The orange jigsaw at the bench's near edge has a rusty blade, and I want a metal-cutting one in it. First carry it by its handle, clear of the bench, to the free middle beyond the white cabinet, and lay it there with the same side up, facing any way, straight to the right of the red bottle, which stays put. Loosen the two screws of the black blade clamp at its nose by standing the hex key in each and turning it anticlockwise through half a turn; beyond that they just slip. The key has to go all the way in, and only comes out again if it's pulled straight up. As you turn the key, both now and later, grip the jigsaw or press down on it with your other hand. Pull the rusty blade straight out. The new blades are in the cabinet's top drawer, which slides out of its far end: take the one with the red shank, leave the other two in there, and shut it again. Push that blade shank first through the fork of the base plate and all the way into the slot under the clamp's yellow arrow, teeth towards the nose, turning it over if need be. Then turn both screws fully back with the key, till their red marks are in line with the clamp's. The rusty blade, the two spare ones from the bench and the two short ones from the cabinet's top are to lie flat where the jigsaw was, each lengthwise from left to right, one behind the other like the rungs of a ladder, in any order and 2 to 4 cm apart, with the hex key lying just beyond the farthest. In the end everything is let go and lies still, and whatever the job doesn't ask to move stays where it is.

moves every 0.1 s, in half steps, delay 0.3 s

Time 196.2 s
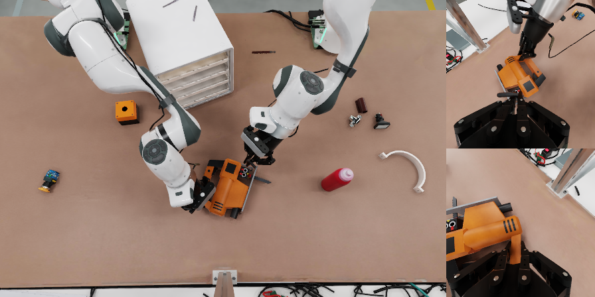C570 R482744284530593478440500420025e402647395 L519716313461587469437499578009e597603418

L498504498
hold
hold
hold
hold
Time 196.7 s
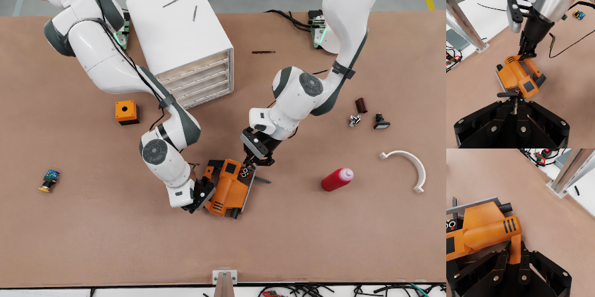C570 R482744284530593478440500420025e402647395 L519717313461587469437499577009e597604418

R502500500500500500521 L502496520500502498492
R502500500500500500521 L505494540502504496492
R500496500500500500521 L511488589505508491492
R502492504500500500511 L521480637508510487492
R501466512 L530470680512512484492
R496442521 L541462703514514482492
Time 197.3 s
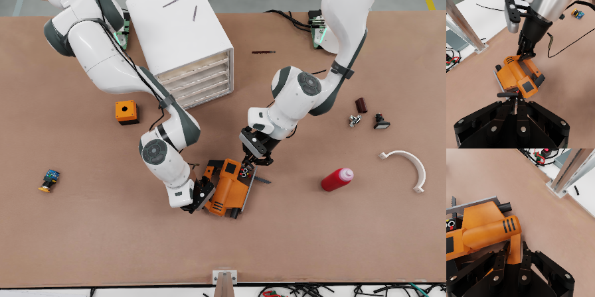C570 R481744284530593478439500420045e402646395 L518718315461587470438500579009e597602421

R482410532 L550460714514514482492
R465382547 L558462715514514482492
R435370562 L566470712514516480492
R411370577 L570476709515518478492
R388380590506496501500 L573482705513518476492
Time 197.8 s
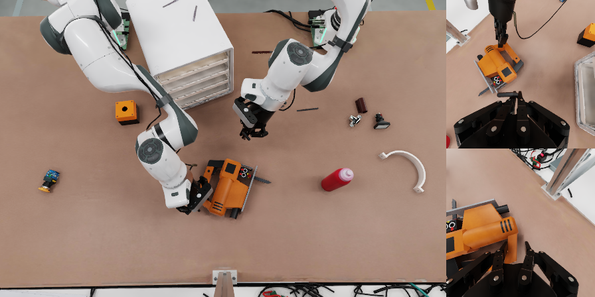C570 R479737282530592475439499421045e399640396 L518714345468593480446499584009e601592434

R375390600506494501500 L573484701513518476492
R372394604504494502500 L575490698511520476492
R372396604504494500500 L574496696511522474492
R374396604504494498500 L578504692511522472492
R376396604504494498500 L579510686511524471492
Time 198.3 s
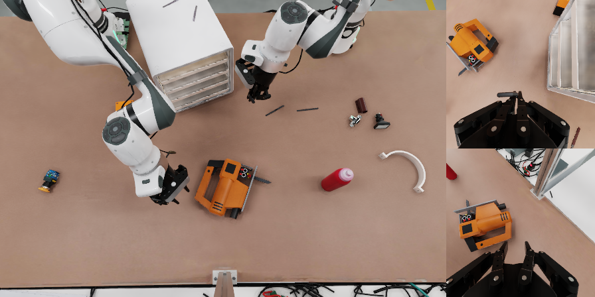C570 R460717288528593475438498422045e389616403 L526712380481598492456498590009e610584452

R379398599504494498500 L578522680508526469492
R383400597504494498500 L578532674508528467492
R408418590506494497500 L575548668506530463492
R433434579506494497500 L570562663505532461492
R468458564505494495500 L559582650503532459492
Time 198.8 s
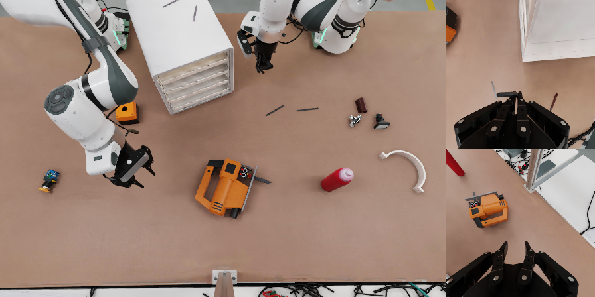C570 R435699298528593475438497422045e377598416 L536716414500600502471498596009e617581463

R494476551505494495500 L547598639503534457492
R509488541505494493500 L532610613503528461492
R512490535505496493500 L521614590506524467492
R512488531503496494500 L509598555507514477492
R509484527503496494500 L500582530506508487492
